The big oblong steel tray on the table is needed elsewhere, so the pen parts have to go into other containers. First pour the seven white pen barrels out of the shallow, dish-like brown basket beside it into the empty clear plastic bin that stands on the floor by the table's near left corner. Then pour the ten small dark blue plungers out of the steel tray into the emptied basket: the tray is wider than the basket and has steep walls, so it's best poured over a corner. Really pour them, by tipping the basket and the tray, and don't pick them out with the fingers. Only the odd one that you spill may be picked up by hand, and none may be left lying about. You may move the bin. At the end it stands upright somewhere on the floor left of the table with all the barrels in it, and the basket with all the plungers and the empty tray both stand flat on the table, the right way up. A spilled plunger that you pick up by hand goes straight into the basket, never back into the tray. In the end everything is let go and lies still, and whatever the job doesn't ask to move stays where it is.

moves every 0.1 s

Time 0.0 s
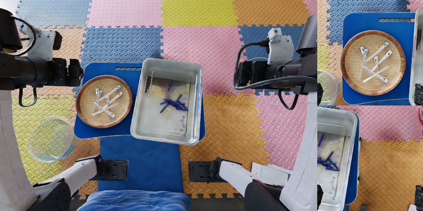C572 R571605309497589546600503501094 L437604311502588548600500496094

L495507498499499498494
L490513496497497496494
L482526492495495492490
L478531490495494489493
L473542488494494485490
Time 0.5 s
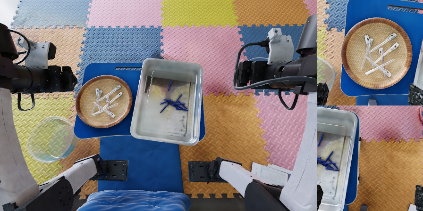C572 R571605309497589546600503501094 L428614307504592539599493507081

L472545488495494483493
L472550490495494482490
L474554493494494481494
L475557495494494481491
L476559495495494481493
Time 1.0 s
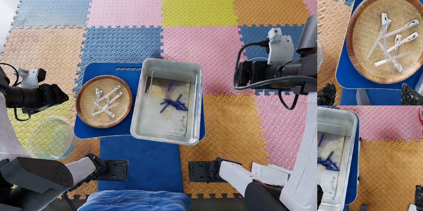C572 R571605309497589546600503501094 L414638300519594527593473527066

L481560497495493481490
L484561499495492482493
L493554503496493484490
L499548505497493485493
L505533507499494488490
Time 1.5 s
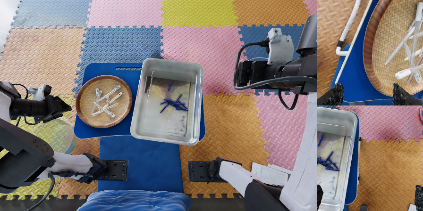C572 R571605309497589546600503501094 L409662298535592519583460540050

L508523508499494490493
L508510506500495493500
L508503504501497494500
L508500501501497494500
L509500500500498494500
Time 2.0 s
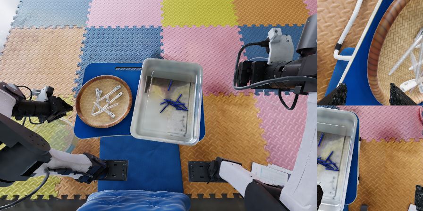C572 R571605309497589546600502501094 L408666300536591521581459542045

L510499499500498494500
L510499499500499494500
L509499499499499494500
L507499499499499495500
L506500497498500496500
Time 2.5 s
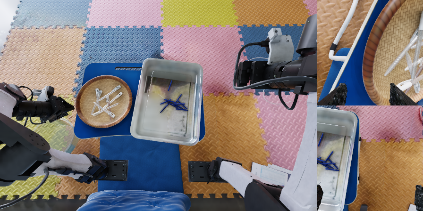C572 R571605309497589546600503501094 L409666300539590522579455543045

L504499497498500497500
L503499497
L502499498
hold
hold
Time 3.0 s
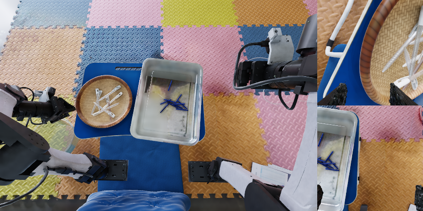C572 R571605309497589546600503501094 L411666299541589520577454544045

L498499501
L498499501
L498499501
L498499501
L498499501
L498499501
L498499501
L501505502
L504511503
L508521504
L512530506
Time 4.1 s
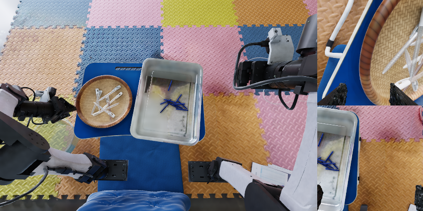C572 R571605309497589546600502501094 L412668300541589520577454544045

L514533506501500501492
L510531508502500502492
L505523509503500503488
L503518509503500503492
L502512507502500502486
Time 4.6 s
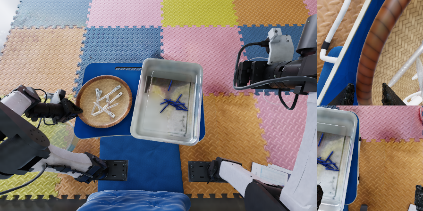C572 R571605309497589546600502501094 L415676301541589519577455544028

L502509504502500501490
L502508502502500501494
L502507502
L503506501
L503506501
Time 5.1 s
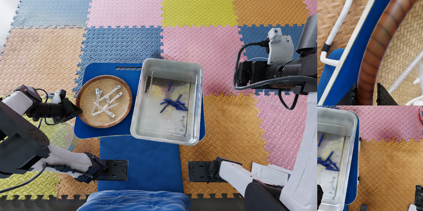C572 R571605309497589546600502501094 L415677301541589520577455544020

L503505501501500500480
L502502502501500500480
L500502501500500501490
L499502498499500501491
L499502498499500501491
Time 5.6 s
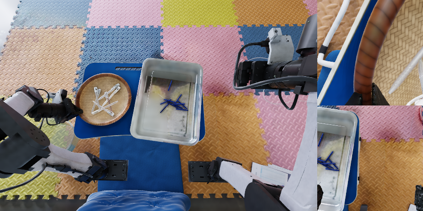C572 R571605309497589546600502501094 L416678302541588522577453544010

L499502498
L495495496
L491488493
L480479483499497501491
L469471474499495501491
L455466460499492501491
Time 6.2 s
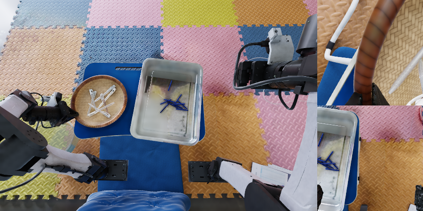C572 R571605309497589546600502501094 L410676297539589522575455549010

L449463454501492501491
L449465449502492501491
L451469446502492500491
L454476444502493498491
L456482443502493496491
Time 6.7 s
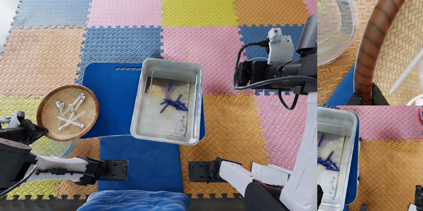C572 R571605309497589546600502501094 L384670276528591529566459564010

L457487443501492495491
L458488444501492496491
L458490445502491497491
L458493446502490497492
L459499446501490498492
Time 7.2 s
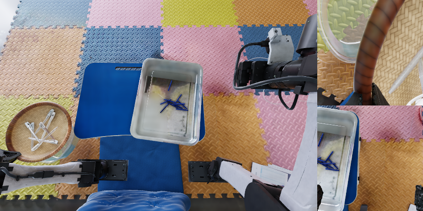C572 R571605309497589546600502501094 L361671253521592533553462576010

L459504448501490498491
L459510450500490499492
L459516452499490500491
L462523456498490502492
L464527460497490503491
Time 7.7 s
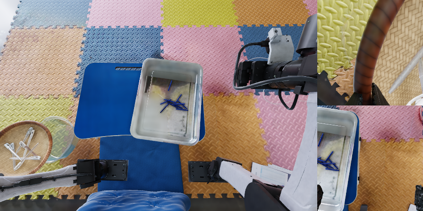C572 R571605309497589546600502501094 L342682233512594531542467584010

L467527467496491504491
L467526472495492505491
L474517479496494505492
L479510484498495505492
L486500488499497504491
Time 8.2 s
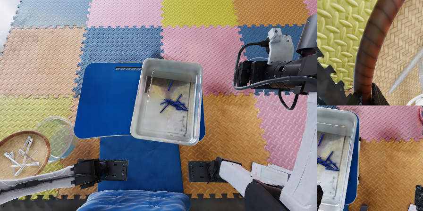C572 R571605309497589546600502501094 L333695226507596526538473589010

L490494490500497503491
L492491492501498503491
L494491493501498502491
L495491493501498502491
L495491494
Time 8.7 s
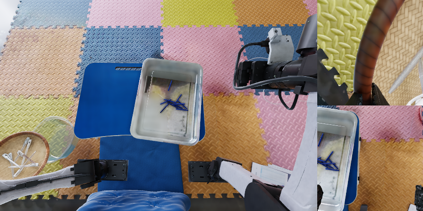C572 R571605309497589546600502501094 L332695224505597525537475589010

L497492495
L499493498
L502496502
L503498504
L503498504
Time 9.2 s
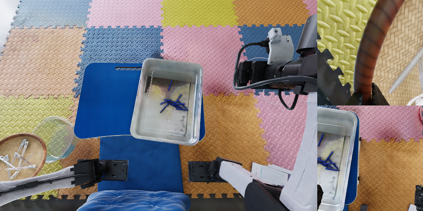C572 R571605309497589546600502501094 L330693223503597524536476590010

L503498504
L502499504
L501499503
L500499502
hold
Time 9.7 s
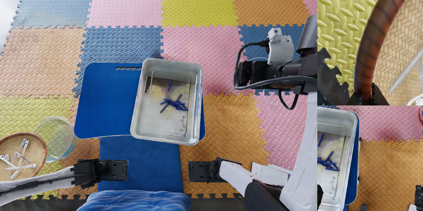C572 R571605309497589546600502501094 L331693223504597526536474590010

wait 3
L496496499497500503491
L493492499493501507491
L492485500489501510491
L491476501485502514491
L486464503482503518491
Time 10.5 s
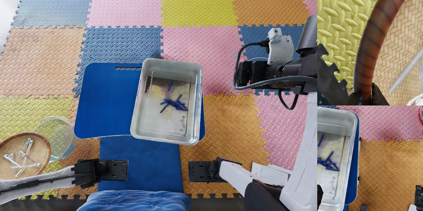C572 R571605309497589546600502501094 L334694225504598521537479591010

L481457502481503522491
L481457501481502523491
L484461500480501522491
L487462502479500523491
L487461504478500524491
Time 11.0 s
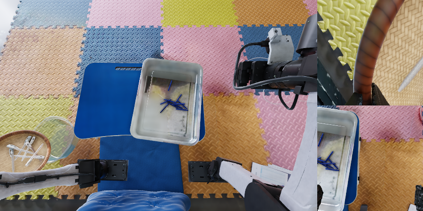C572 R571605309497589546600502501094 L335683230488599505543501590010

L489455507476500527491
L489449509474499530491
L492445511474498533491
L494443513474497534491
L497444514474496535491
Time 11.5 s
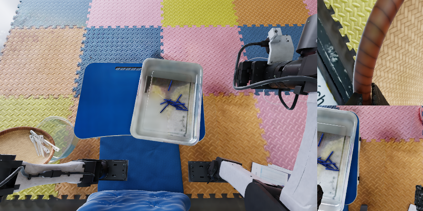C572 R571605309497589546600502501094 L343671241468593483546531583010

L500445515475495536491
L504447515476494537491
L508447516477493539491
L511448516478492540491
L514449518479491541491
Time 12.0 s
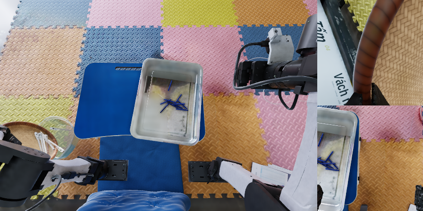C572 R571605309497589546600502501094 L354663254444575465541562566010

L517452519481491541491
L521454519482491542491
L521459516486491539491
L519462513488492537491
L512466507493492532491
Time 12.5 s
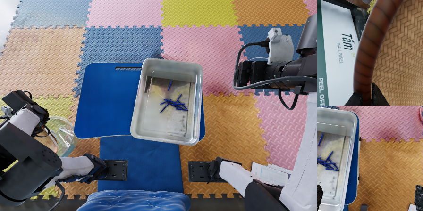C572 R571605309497589546600502501094 L365658267425550456527583549010

L508473504495493527491
L503478497497492522491
L500481493497492519491
L499482490497493517491
L499482491497493516491
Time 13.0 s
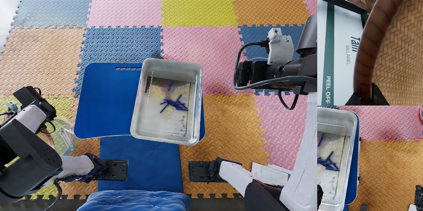C572 R571605309497589546600502501094 L367656269422542455519586547010

L499483491498494515491
L498483492498494515491
L498483493498495514491
L496482495499495513491
L496483497500496511491
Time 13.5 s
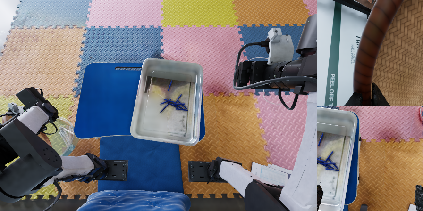C572 R571605309497589546600502501094 L367655267420536452512588547010

L497486497500497509491
L498490497499497506491
L500494498499498503491
L500496499
hold
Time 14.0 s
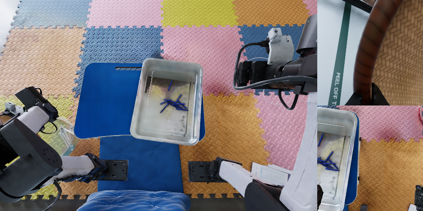C572 R571605309497589546600502501094 L367652267419531450504588547010

hold
hold
hold
L501496499500503491491
L502493498500505483491
L502480498505508475491
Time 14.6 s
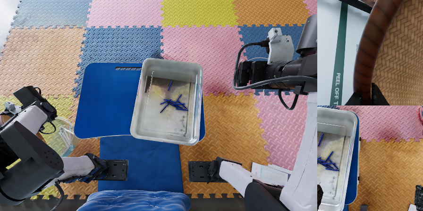C572 R571605309497589546600502501094 L367651267420536452512588546010

L502470498508509469491
L506465498512510464491
L512469500513512460491
L521480504514514457491
L528488507515516456491
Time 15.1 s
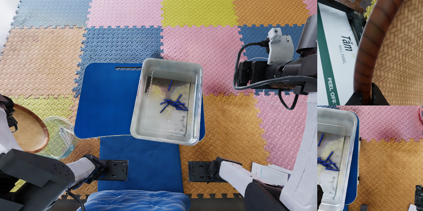C572 R571605309497589546600502501094 L365631268434567467540569560010

L536498512516516455491
L540505517517516455491
L545518525518516455491
L550526529519516455491
L557534533520515456491
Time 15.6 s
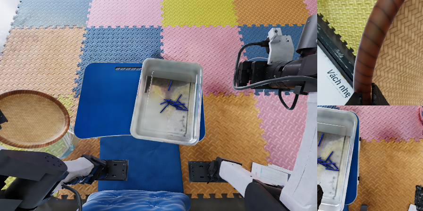C572 R571605309497589546600502501094 L375629272466593488570534563010

L560537537522514458491
L564543541523513458491
L569550543524513457491
L574556544523513456491
L574555548525513457491
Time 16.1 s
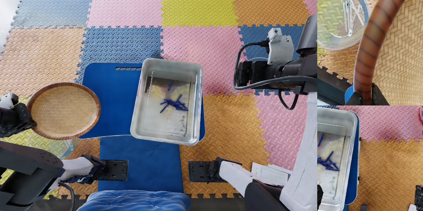C572 R571605309497589546600502501094 L392644280503600505580495559010

L570552550526512461491
L566551551526510463491
L558549544521507471491
L551546538518505477491
L539536528514502483491
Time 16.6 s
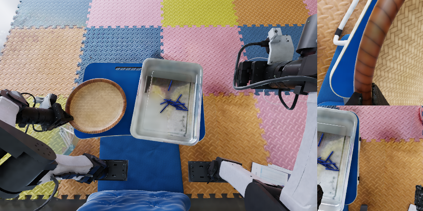C572 R571605309497589546600502501094 L413668292536592516579460547010

L530529521512500485491
L524520515510499486491
L524515510508499486491
L521508508507500487491
L519504507506500489491
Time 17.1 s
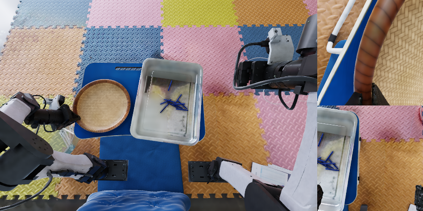C572 R571605309497589546600502501094 L415676294537591519579458545010

L512503505504500492538
L507503503503501495538
L508502501502501495527
L509502501502501494500
L511501502503501493500
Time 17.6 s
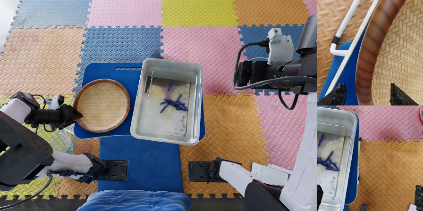C572 R571605309497589546600502501094 L414676294535592518580460545046

L512501503504501492500
L512501503504501492500
L512501503504500492500
L512501503504500492500
L511500503503500493500
L510500502503501494500
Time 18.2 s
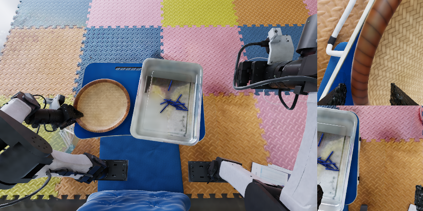C572 R571605309497589546600502501094 L415677295538590520578457545046

L508500500502501496500
L506500499501501497500
L503500499
hold
hold
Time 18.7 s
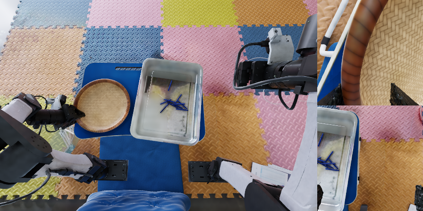C572 R571605309497589546600502501094 L417677295541589521577454543046

hold
hold
R497508500498500501493 L496491496
R493517499496501502493 L492484494
R487534499492502504488 L482469486503497501505
R481545499490502505492 L471456480508493502505
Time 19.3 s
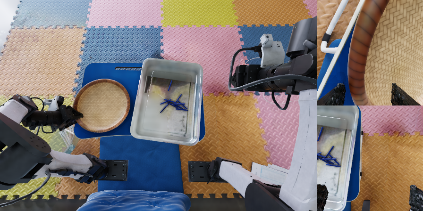C572 R568613308495592539600506500082 L414674293542588522576452545050

R477554499489503506489 L462448468515489503506
R475558500489505506493 L460443460520488504500
R474561502488506506489 L460450453522488504506
R474563504488506507492 L463456450523489504500
R476566506487507507489 L469465455522492505506
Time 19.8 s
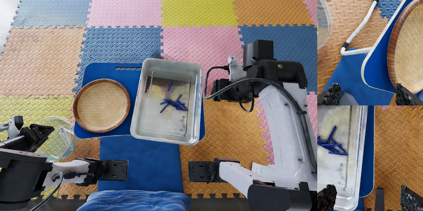C572 R558639305488598519599513496065 L395658273528581551566445551059

R476570506486507508492 L474471460521494504500
R476562506488506508489 L483480474517498503505
R478554506490505508492 L489484482513499502500
R482538505493504507489 L496486493509501502500
R486528504495503506492 L499487499506501501500
